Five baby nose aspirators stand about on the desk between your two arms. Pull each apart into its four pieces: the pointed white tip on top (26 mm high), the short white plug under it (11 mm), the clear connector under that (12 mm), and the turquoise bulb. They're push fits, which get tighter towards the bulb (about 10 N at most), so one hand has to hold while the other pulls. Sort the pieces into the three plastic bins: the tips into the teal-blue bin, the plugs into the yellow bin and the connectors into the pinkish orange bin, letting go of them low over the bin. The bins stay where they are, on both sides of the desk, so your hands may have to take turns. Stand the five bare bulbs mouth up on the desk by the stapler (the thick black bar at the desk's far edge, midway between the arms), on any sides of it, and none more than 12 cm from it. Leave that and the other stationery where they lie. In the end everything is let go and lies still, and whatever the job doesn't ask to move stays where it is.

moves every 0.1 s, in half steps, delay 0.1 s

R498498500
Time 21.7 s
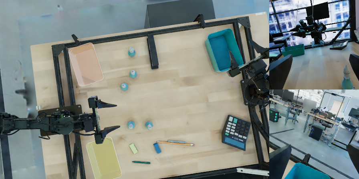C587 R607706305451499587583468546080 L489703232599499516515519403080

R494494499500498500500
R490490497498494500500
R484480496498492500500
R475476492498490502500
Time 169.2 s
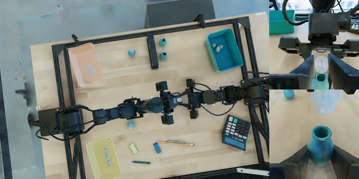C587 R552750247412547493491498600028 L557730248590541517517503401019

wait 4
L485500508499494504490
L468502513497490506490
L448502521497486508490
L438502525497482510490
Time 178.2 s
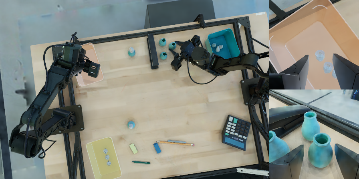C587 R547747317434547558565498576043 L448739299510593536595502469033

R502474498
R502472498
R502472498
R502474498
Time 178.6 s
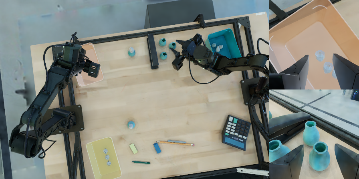C587 R547742316434547558565498576043 L448739299510593536595502469033

R500472498
R502472498
R502470498
R502484500
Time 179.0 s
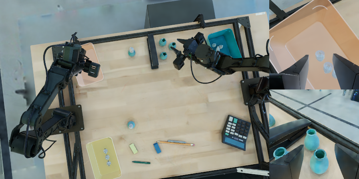C587 R548736316434547558565498576043 L448739299510593536595502469033

R500494500
hold
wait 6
R480498497500494500500
R433492488501482504500
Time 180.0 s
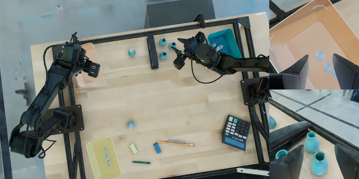C587 R547735316433547558565498576043 L448739299510593536595502469033

R377482474505468509500
R344482459507458509500
R342482448508454511500
R368490448509460509500
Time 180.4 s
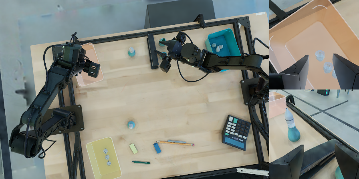C587 R520733308417540540543499590043 L448739299510593536595502469033

R415496461505472507500
R464498485502488502500
R494500499
hold
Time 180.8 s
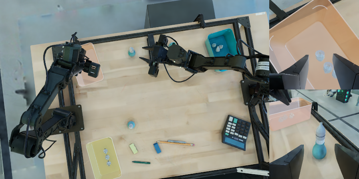C587 R509733303412537529531498595043 L448739299510593536595502469033

hold
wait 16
R492498503 L506494503510502498500
R485498508 L513488506521504493500
R479500507 L521482509530506488500
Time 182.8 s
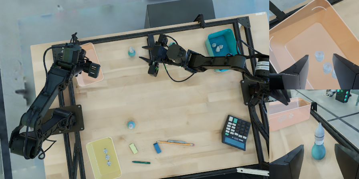C587 R508732304412537530531498595043 L449738299512590542594502467033

R479504507 L521480511534506487500
R485504504 L513488506523504493500
R487504506 L515486506523504493500
R483504506 L519482507530504490500
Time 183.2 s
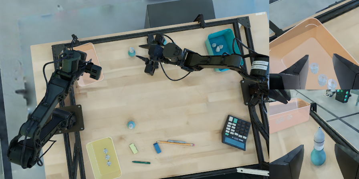C587 R505733305412537530531498595043 L453735301519580557593503464033

R485500504 L515488506522504491500
R485502504500500500495 L515486506522504491505
R481504503500500500495 L519480509528504488505
R487504504 L516486504522504491500
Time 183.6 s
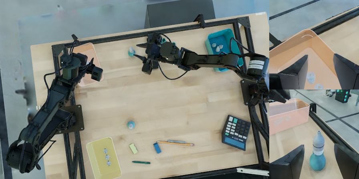C587 R501733307412537530532498595039 L457732302527566570592503462037

R487502504 L515482506524504489500
R483502506 L519478509530506486500
R485502504 L515486506522504491500
R487500504 L515484506522504491500
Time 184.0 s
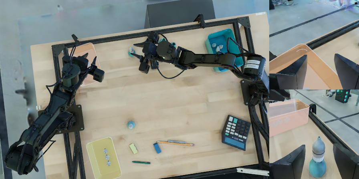C587 R498734308412537530532498595039 L460727304534550580591503460037

R485500504 L518484505526506488500
R486500502 L514486504524504489500
R492500503500500500470 L513482506522504489500
R496504499500500500470 L515484506522504489500
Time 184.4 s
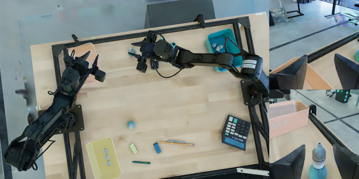C587 R496734308412537530532498595027 L462725305538537585590503458037

R498504500500500500482 L516484504522504489500
R500504500500500500491 L510490503513502494500
R500504500500500500491 L508492503511502496505
R500502500500500500491 L510490503513502494505
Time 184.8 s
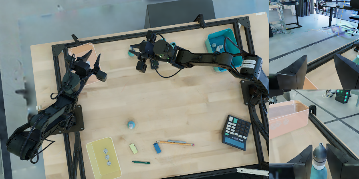C587 R496734309412537530532498595018 L465723305542525587590503456039

L512488504515504492500
L510488503515504492500
L504496503509502495500
hold
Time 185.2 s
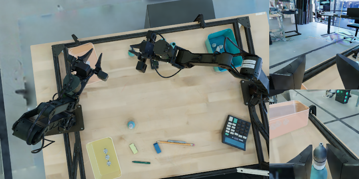C587 R496734309412537530532498595018 L467719306544513589589503455042

R500498498
R500492500
R502490500
R500490500
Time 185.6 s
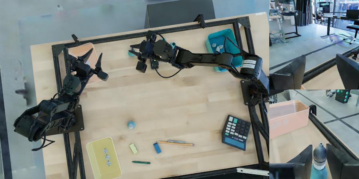C587 R496733308412537530532498595018 L467720306545514589589503455042

R500490500
R498490498
R498488500
R500488500
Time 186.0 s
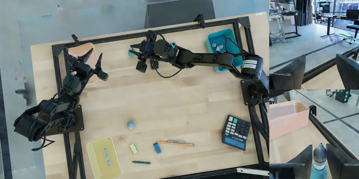C587 R496732308412538530532498595018 L467720306545514588589503455042

R502490500
R500488500
R500494500
R500488500
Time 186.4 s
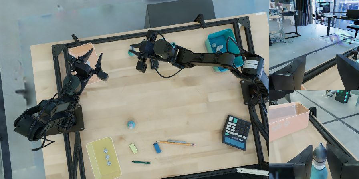C587 R496731308412538530532498595018 L467720306544514589589503455042

R500486500
R500486500
R500488500
R500490500
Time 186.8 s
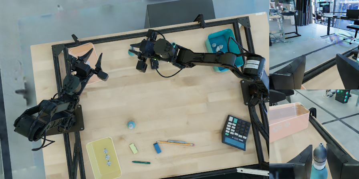C587 R496730308412537530532498595018 L467720306545514588589503455042

R498492500
R500494500
R500494502
R498496500
R500496500
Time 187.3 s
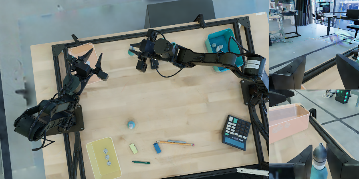C587 R496729308412537530532498595018 L467720306545514589589503455042

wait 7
R501498496
R507498481500496500490
R516500460500494500490
R527500439498492500490
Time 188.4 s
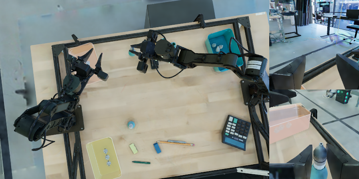C587 R498728305412537529530498595018 L467720306545514588589503455042

R540500423498488498490
R549500412500486498490
R558500406500486500490
R571504401500484500490
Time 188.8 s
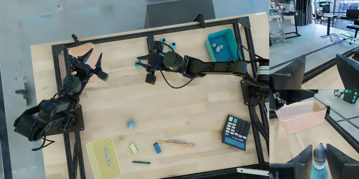C587 R507728288410538520521498598018 L467720306545514588589503455042

R581504403500484500490
R589510404500482500490
R594510411500482500490
R595512417500484500490
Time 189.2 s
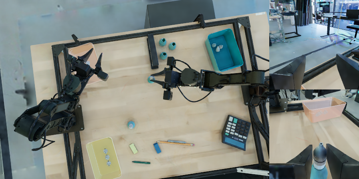C587 R525728268408537509509498600018 L467720306545514588589503455042

R593514431500486500490
R590516440500486500490
R580514453500488500490
R568514464500490498490
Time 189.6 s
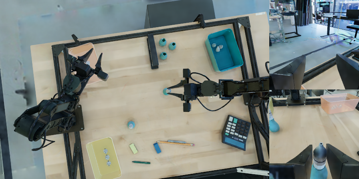C587 R544731256407537500499498600018 L467720306545514589589503455042

R550508475500492500490
R530506486
R511502496
hold
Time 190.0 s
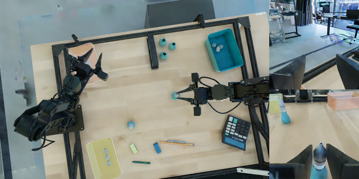C587 R551731252407537497496498600018 L467720306545514589589503455042

hold
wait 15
L512500500500502500500
L546502501500512500500
L593502498500526500500
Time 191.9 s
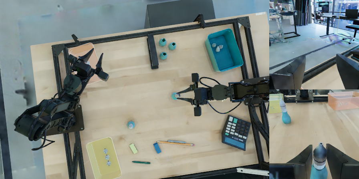C587 R551731252407537497496498600018 L470720306547514587588503452042

L635506488500538500500
L673514467500546500500
L695522440500552500500
L703532411500556500500
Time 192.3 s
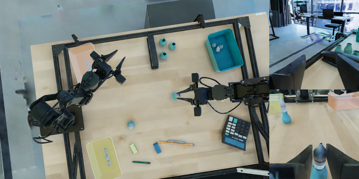C587 R551731252407537497496498600018 L508724295575514565565503424042

L699542382500556500500
L682550359500554500500
L654554347500550500500
L619550354500542498500
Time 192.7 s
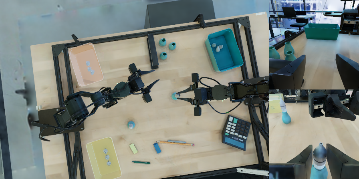C587 R551731252407537497496498600018 L541735265593515533533503406042

L583542379500532498500
L545528426500518500500
L517510470500508500500
L503502494
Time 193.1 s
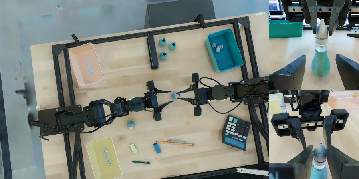C587 R551731252407537497496498600018 L549739252597514521521503402042

hold
hold
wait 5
L518502503
L551500512
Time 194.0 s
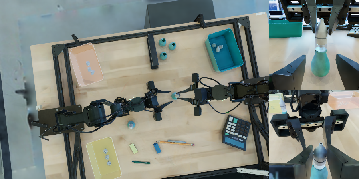C587 R551731252407537497496498600018 L550739252597514522521503402042

L559498511
L533498507
L508500501
hold
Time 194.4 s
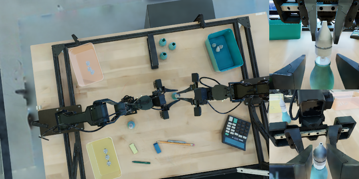C587 R551731252407537497496498600018 L557740254597514522521502402042

hold
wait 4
L500500500500500502466
L500498502500498500466
L500498502500498500479
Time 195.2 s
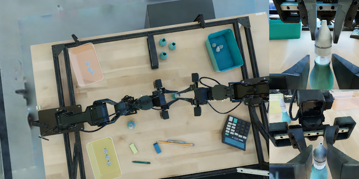C587 R551731252407537497496498600018 L557740254597515522521503402022

L500500500500500500487
L500500500500500500487
L500500500500500500487
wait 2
R500494500
R500490500
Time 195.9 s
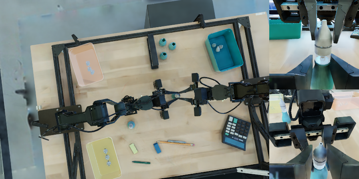C587 R551731252407537497496498600018 L557740254597514522522503402022

R500486500
R500490500
R498490500
R498488500
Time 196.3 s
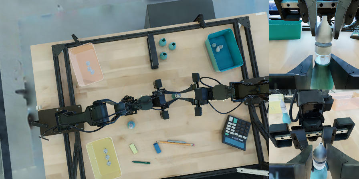C587 R551730252407537497496498600018 L557740254597514522522503402022

R500488500
R500490500
R498490500
R498490500
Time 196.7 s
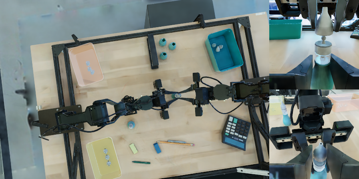C587 R551728252407537497496498600018 L557740254597514522522503402022

R498490500
R500490498
R500490500
R498490500
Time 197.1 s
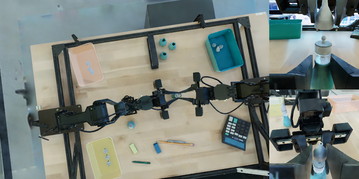C587 R551726252407537497496498600018 L557740254597514522522503402022

R500492500
R500490500
R498492500
R498496498
